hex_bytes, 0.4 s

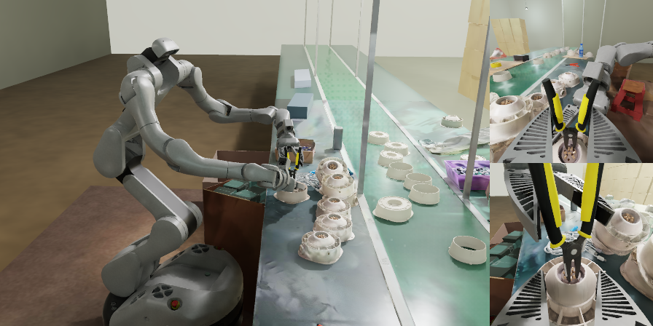R 205 772 1827, 36 46 81, 92 0 -40, 94. L 203 666 1820, 7 34 -94, -100 0 -8, 69. Camera 824, 0 34 94, 100 0 0

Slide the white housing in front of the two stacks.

8008008008008008006A08078087FA65F80C8AC7C2
